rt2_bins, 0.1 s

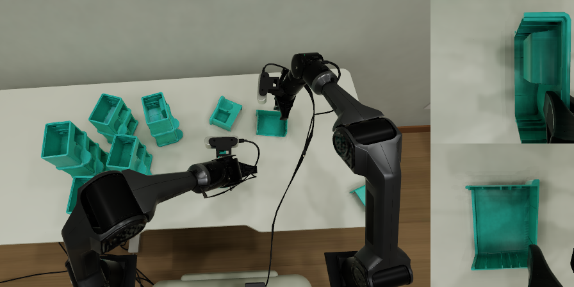R 492 -169 104, 11 15 -98, 99 -12 9, 29. L 272 1 93, 31 0 -95, 2 -100 1, 2. Camera 25 8 852, 40 3 -91, -1 -100 -4

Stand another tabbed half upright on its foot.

0 128 128 128 128 128 128 179 128 128 127 128 129 127 255
